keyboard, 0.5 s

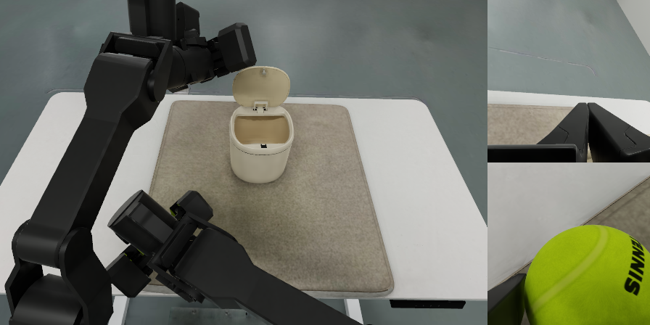R -158 507 172, -50 75 43, 64 -1 77, 62. L -21 316 439, 55 40 73, 78 -56 -28, 0. Camera 576, 2 83 55, 100 -2 0

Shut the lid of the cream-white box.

R> d3 r7 s2 x10 L> d2 f1 w8
